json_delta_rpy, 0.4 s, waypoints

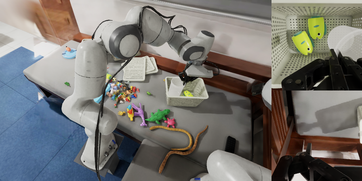R 347 -361 374, 46 -1 -89, -1 100 -1, 88. L 502 -46 165, -7 5 -100, -34 94 7, 5. Camera -200 5 859, 58 25 -77, 39 -92 0

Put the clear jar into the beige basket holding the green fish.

{"left": {"position": {"x": 8.0, "y": 0.2, "z": -28.9}, "rotation": {"roll": -0.2, "pitch": -2.5, "yaw": 1.0}, "grip": 0.00}}
